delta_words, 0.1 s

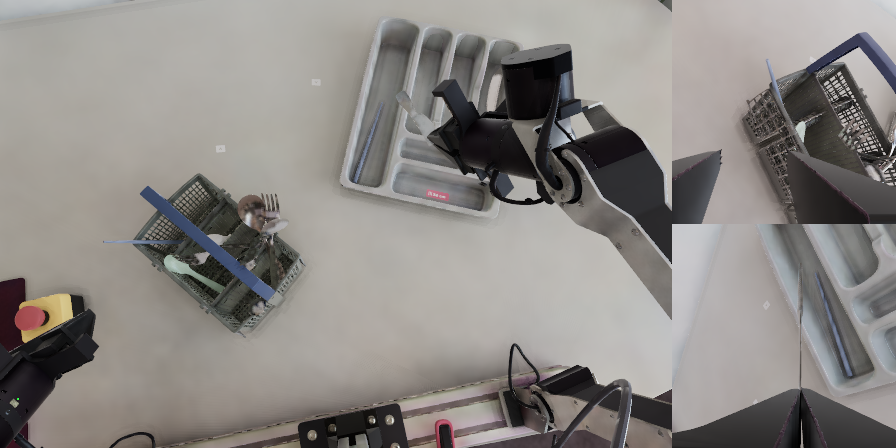R 132 527 266, -42 77 48, 58 63 -51, 1. L -320 544 22, 5 75 66, 88 -35 33, 39. Camera 762, 0 96 26, 100 0 0

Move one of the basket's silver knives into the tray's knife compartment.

R right 30 down 23 away 12 tipaway 5 cw 2 tipright 5 close 1 L right 0 open 2
